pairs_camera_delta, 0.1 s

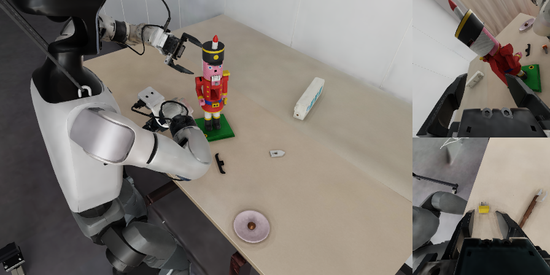R -165 -30 910, -56 26 79, 58 -56 60, 41. L -27 -216 858, 82 50 -29, -46 87 19, 69. Camera 624, 0 -73 -69

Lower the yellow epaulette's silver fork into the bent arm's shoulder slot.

R: position x=-5 y=+3 z=+5 rotation rx=+0.1 ry=-0.3 rz=+0.2 grip=+1 | L: position x=+0 y=+0 z=+0 rotation rx=+0.1 ry=-0.1 rz=+0.0 grip=+1
